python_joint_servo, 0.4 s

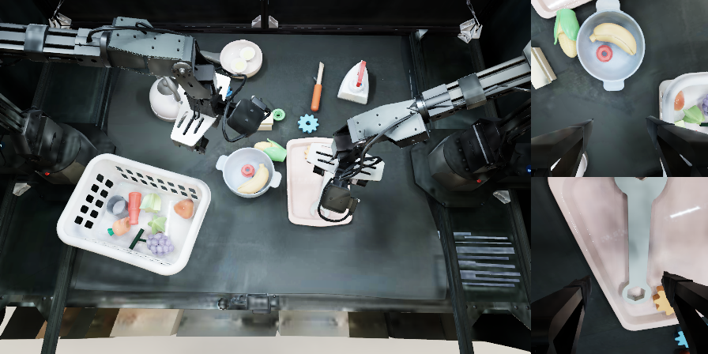R joints 8 -1 34 0 57 -64, -44 -175 56, 0 -2 -100, 29 96 -1, 58. L joints 2 2 6 -6 81 22, -9 105 178, -7 -2 -100, -93 36 6, 53. Camera -318 -13 784, 35 0 -94, 2 -100 0
right.servo_j([0.131, -0.019, 0.600, 0.005, 0.990, -1.122])
right.gripper.move(0.058)
left.servo_j([0.029, 0.041, 0.102, -0.097, 1.409, 0.387])
left.gripper.move(0.053)

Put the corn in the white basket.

right.servo_j([0.221, -0.137, 0.683, 0.007, 1.022, -1.042])
right.gripper.move(0.063)
left.servo_j([0.134, 0.271, -0.142, -0.170, 1.481, 0.387])
left.gripper.move(0.055)
